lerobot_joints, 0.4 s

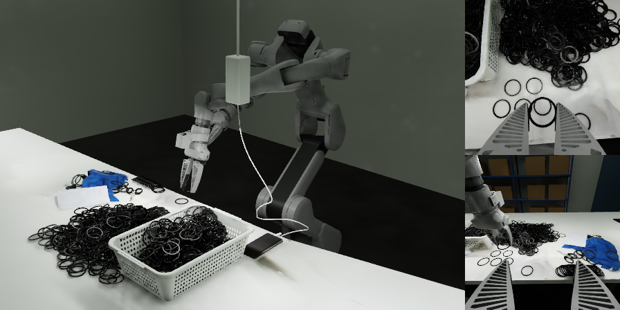R joints -128 3 8 -164 6 -18 5, 335 -260 217, 92 0 -38, -1 -100 -2, 119. L joints -43 6 112 -77 -161 17 63, 563 -84 118, 32 -1 -95, -9 -100 -2, 52. Camera 1743 1194 879, -70 -62 -34, -66 75 0
{"right_j1.pos": -128.2, "right_j2.pos": 3.1, "right_j3.pos": 7.9, "right_j4.pos": -163.6, "right_j5.pos": 6.3, "right_j6.pos": -17.8, "right_j7.pos": 5.1, "right_grip.pos": 99, "left_j1.pos": -43.2, "left_j2.pos": 5.7, "left_j3.pos": 111.6, "left_j4.pos": -76.6, "left_j5.pos": -160.7, "left_j6.pos": 16.8, "left_j7.pos": 63.0, "left_grip.pos": 43}

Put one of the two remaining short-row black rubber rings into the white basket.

{"right_j1.pos": -128.2, "right_j2.pos": 3.1, "right_j3.pos": 7.9, "right_j4.pos": -163.6, "right_j5.pos": 6.3, "right_j6.pos": -17.8, "right_j7.pos": 5.1, "right_grip.pos": 99, "left_j1.pos": -49.4, "left_j2.pos": 14.3, "left_j3.pos": 113.6, "left_j4.pos": -84.1, "left_j5.pos": -162.5, "left_j6.pos": 12.4, "left_j7.pos": 63.4, "left_grip.pos": 37}
